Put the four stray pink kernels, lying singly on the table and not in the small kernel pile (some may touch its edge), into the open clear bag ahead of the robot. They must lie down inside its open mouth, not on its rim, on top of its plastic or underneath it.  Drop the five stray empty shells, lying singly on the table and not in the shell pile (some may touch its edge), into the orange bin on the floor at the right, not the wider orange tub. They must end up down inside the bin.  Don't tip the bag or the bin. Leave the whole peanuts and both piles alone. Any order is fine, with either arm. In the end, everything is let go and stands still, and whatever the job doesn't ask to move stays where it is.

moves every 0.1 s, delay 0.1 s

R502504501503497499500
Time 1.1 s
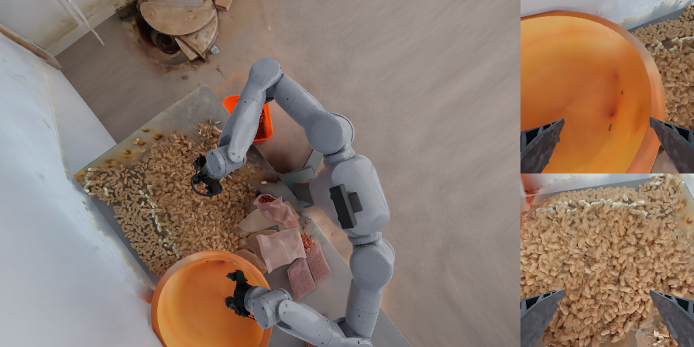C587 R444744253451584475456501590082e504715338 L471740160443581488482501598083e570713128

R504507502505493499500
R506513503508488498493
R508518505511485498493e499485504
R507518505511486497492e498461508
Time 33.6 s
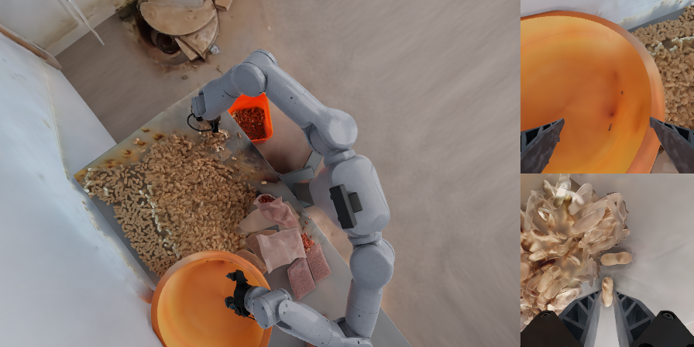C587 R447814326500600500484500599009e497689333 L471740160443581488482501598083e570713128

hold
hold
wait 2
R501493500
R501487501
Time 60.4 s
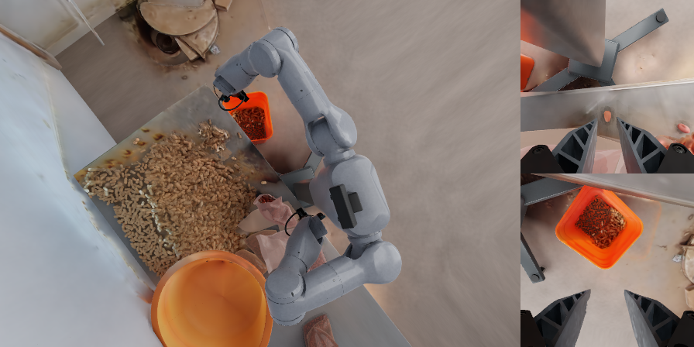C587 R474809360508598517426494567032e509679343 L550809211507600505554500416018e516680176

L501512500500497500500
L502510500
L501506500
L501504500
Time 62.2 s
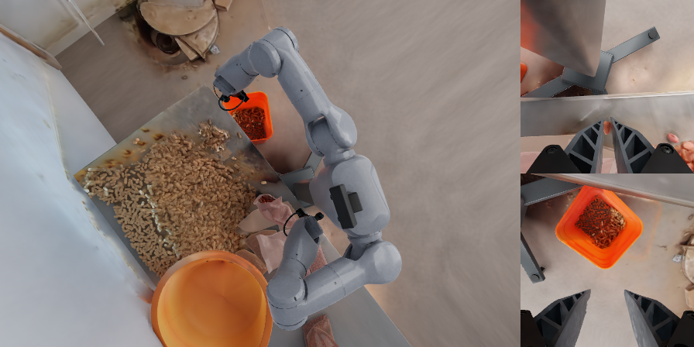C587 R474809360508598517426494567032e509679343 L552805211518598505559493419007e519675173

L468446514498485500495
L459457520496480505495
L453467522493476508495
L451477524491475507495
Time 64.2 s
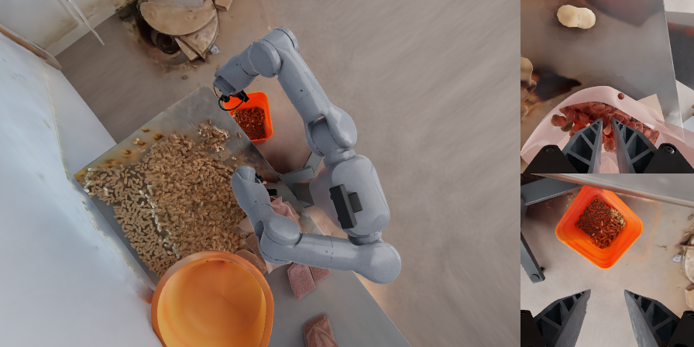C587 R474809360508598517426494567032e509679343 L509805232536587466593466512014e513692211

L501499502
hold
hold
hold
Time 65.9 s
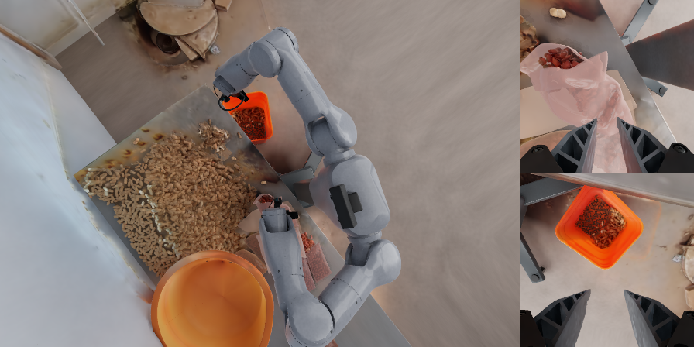C587 R474809360508598517426494567032e509679343 L527780216518598508598482510019e534663159

L551508459514494494500
L552513461514493495500
L551517462513493497500
L548526466511493501500
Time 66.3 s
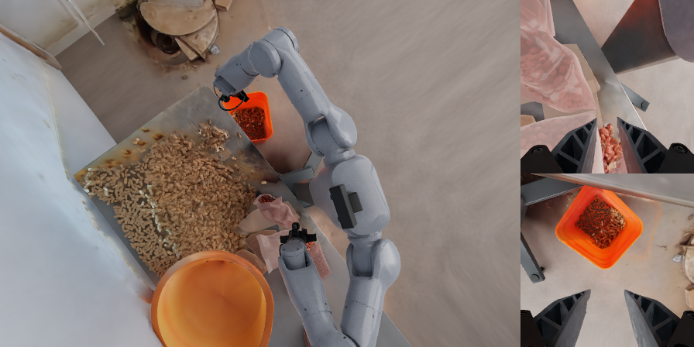C587 R474809360508598517426494567032e509679343 L544785201521594525596476511019e552664141

L544533469509492505500
L535539478503493509500
L525543485497493512500
L517531495497496509500
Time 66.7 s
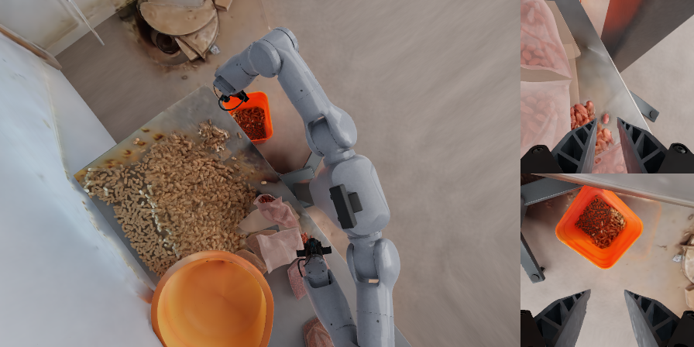C587 R474809360508598517426494567032e509679343 L558802188503595532598491518019e569672131

L512520500498497505500
L504510501499498503500
L503503502
hold
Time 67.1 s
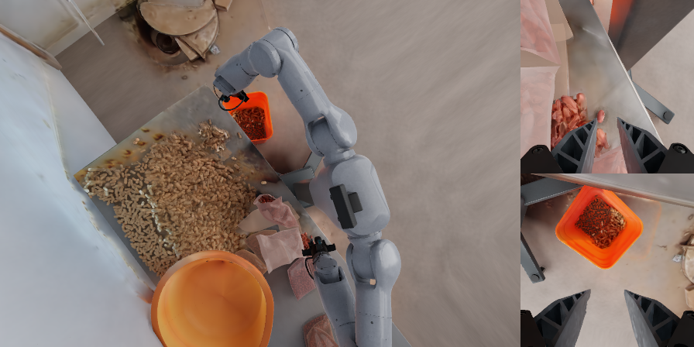C587 R474809360508598517426494567032e509679343 L561807189498595530598496520019e571679128

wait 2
L499504501498500502500
L498509502497499504500
L499511506498499504500
L499513506498499504500
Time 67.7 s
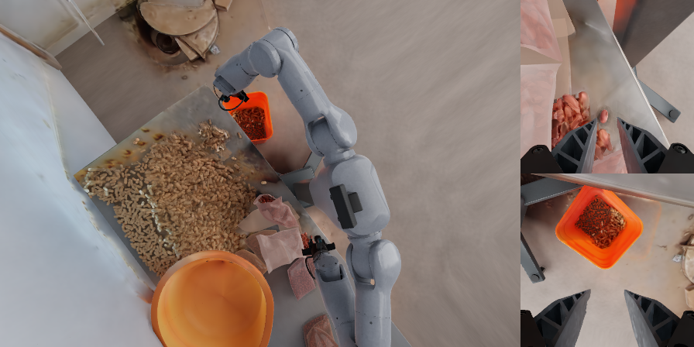C587 R474809360508598517426494567032e509679343 L560809188494596527598500521019e572682127

L499511505498499504500
L501509505498499503500
L500506504
L500504503500500501500
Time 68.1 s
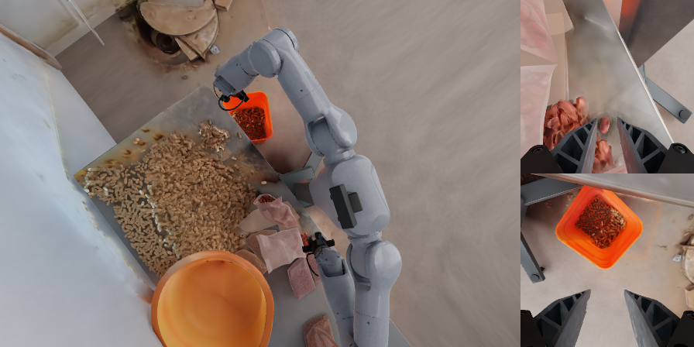C587 R474809360508598517426494567032e509679343 L560813190489597524597506522019e573690126

L499502500500500501481
L500500500500500501481
L499500500500500500493
L500500500500500500493
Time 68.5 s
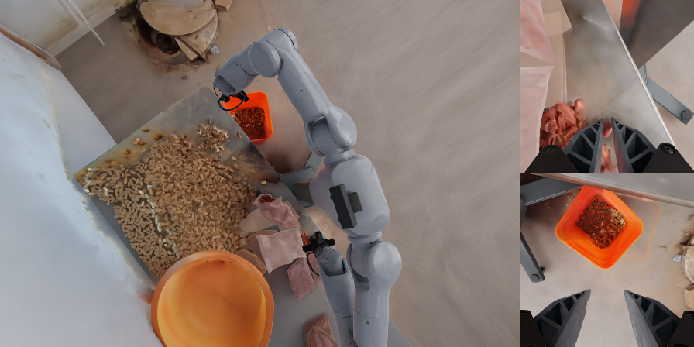C587 R474809360508598517426494567032e509679343 L560814190488596524597507522008e573691126

L499500500500500500493
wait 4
L500493501502500497493
L501487501503501494493
L496471502506503489493
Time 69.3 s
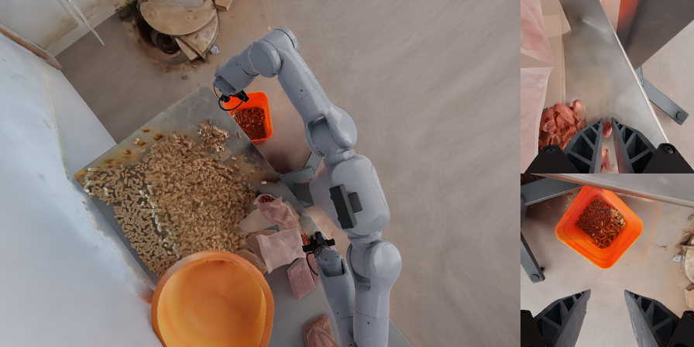C587 R474809360508598517426494567032e509679343 L561812191492596525597502522008e572688126

L493458504508504484493
L478451507504505486493
L470449513501505487493
L460457524495506493493
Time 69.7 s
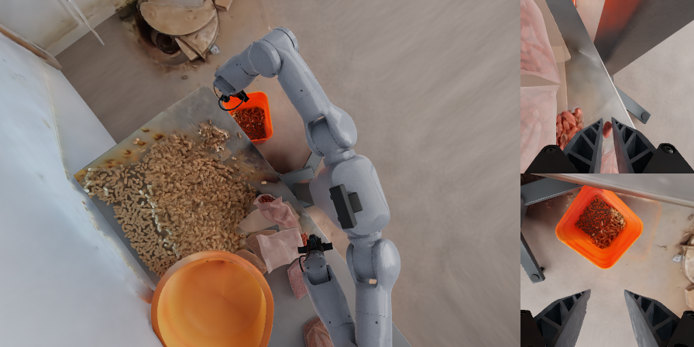C587 R474809360508598517426494567032e509679343 L558795194517593534595476518008e566673131

L452467529489507499493e449483527
L452475537488508502493
L450483538487508505493
L450489540487508506493
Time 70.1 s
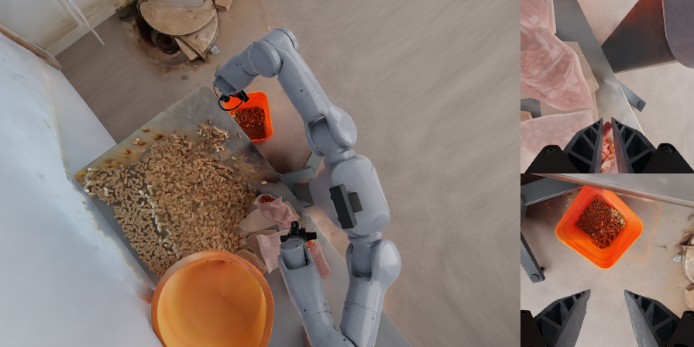C587 R474809360508598517426494567032e509679343 L540782206522596518596475516008e547666143

L450492541486508506493
L450496541486507506493e453486579
L449498541485507506493e463486587
L447503536483507503493
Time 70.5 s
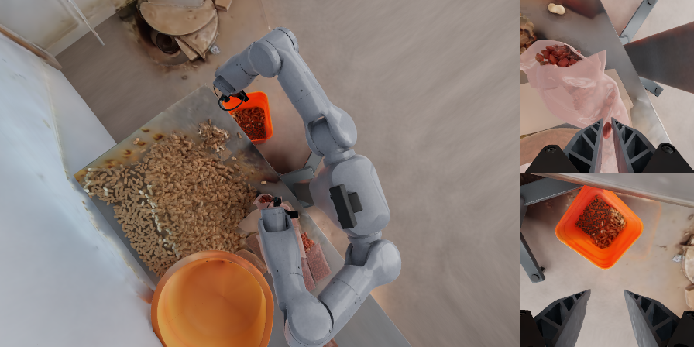C587 R474809360508598517426494567032e509679343 L520779221516599496598485512008e527664169

L449508537484506498494
L458519528487503492494e484524585
L467526518488501487494e489538577
L479538502489500487494
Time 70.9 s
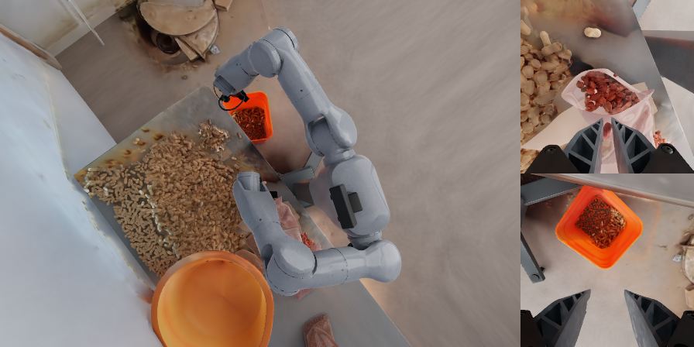C587 R474809360508598517426494567032e509679343 L501785234526593473597476509008e517673203

L491549497492500488494
L503545491495500492494
L511539494499498495494
L509524493
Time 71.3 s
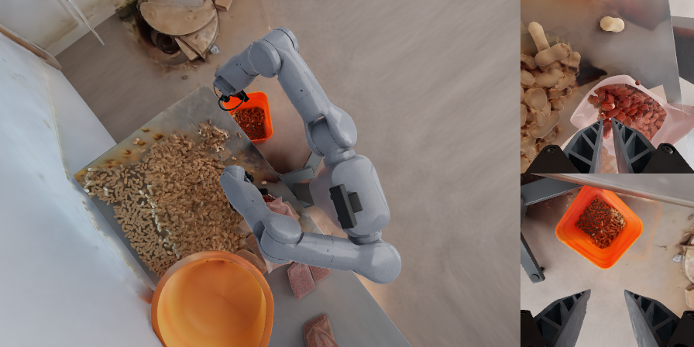C587 R474809360508598517426494567032e509679343 L500802232537587467593465512008e513691212

L505515494e497513490
L502505497500500500514e498507490
L502500502501499499513
L501499501501500500509
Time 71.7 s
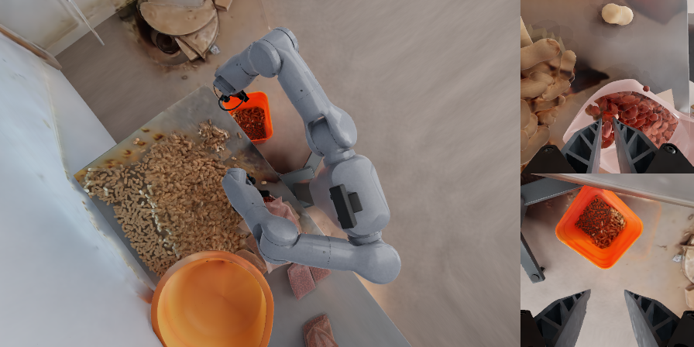C587 R474809360508598517426494567032e509679343 L501805230538586466593465512014e513696210

hold
hold
hold
hold
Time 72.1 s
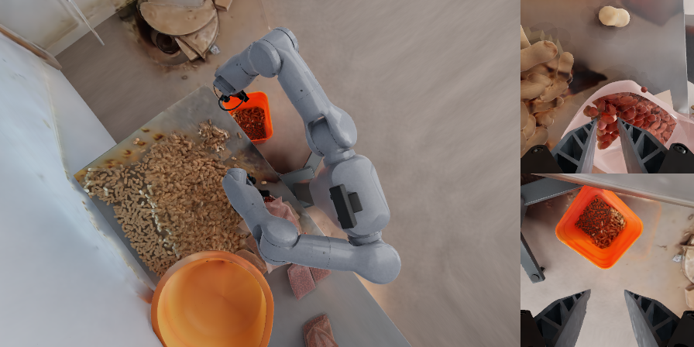C587 R474809360508598517426494567032e509679343 L502805231537587467593465512019e513695209

L496492503
L493485506
L487467512503500504508
L484453515506500507508
L486446513511500511520
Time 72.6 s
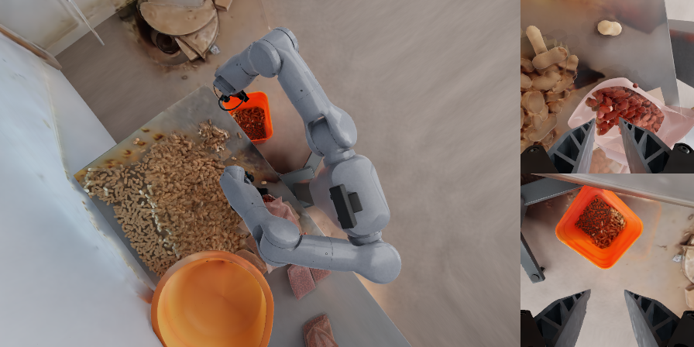C587 R474809360508598517426494567032e509679343 L498793235534589471594468511026e514687206

L490447510515500514517
L497460505513499511516
L500475502509499508508
L502490501504500503500e506485492
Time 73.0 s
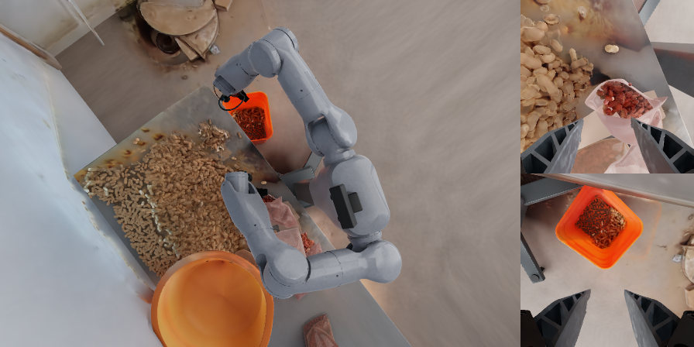C587 R474809360508598517426494567032e509679343 L495778238520597485598481508047e516673194

L501497501e504489505
L498500497
hold
hold
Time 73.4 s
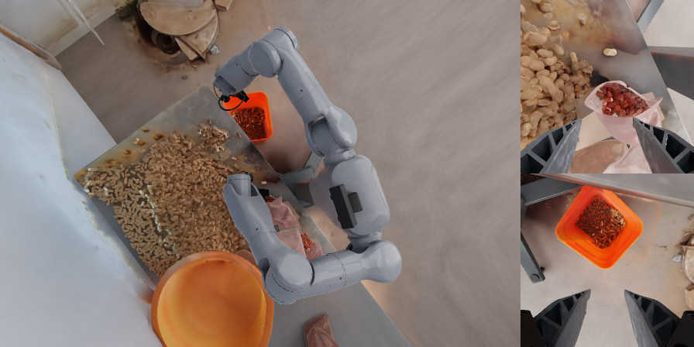C587 R474809360508598517426494567032e509679343 L495776238518598488598483508049e517670192

hold
hold
hold
hold
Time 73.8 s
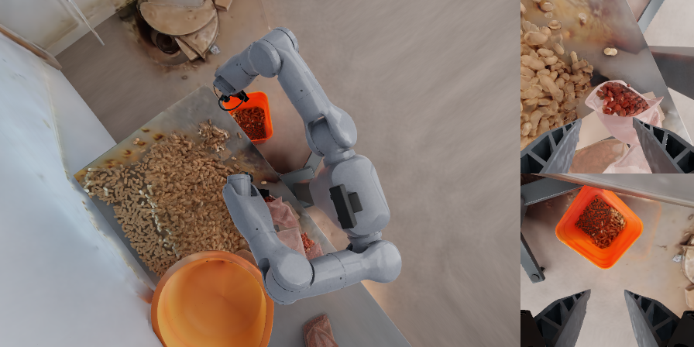C587 R474809360508598517426494567032e509679343 L495777238518598488598483508049e517670192

hold
hold
hold
hold
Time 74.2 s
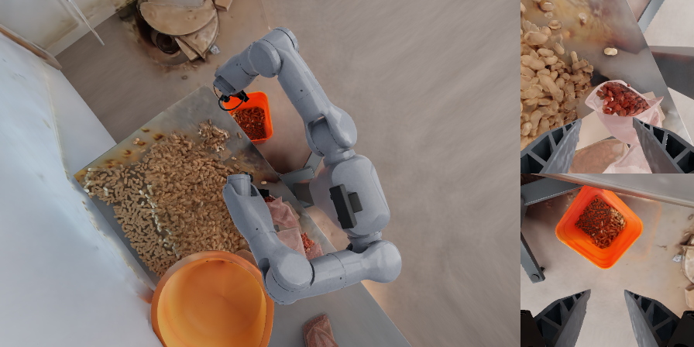C587 R474809360508598517426494567032e509679343 L495777238518598488598483508049e517670192

hold
hold
hold
hold
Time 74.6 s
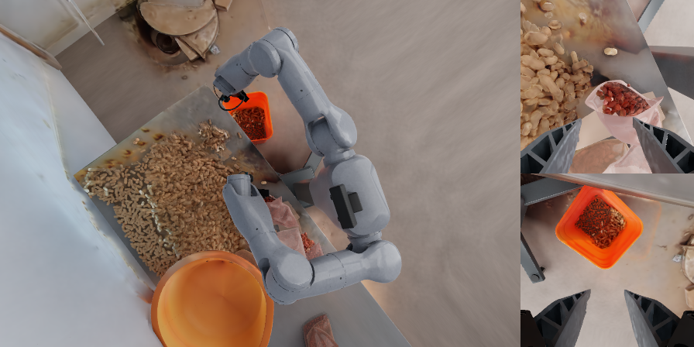C587 R474809360508598517426494567032e509679343 L495777238518598488598483508049e517670192

done
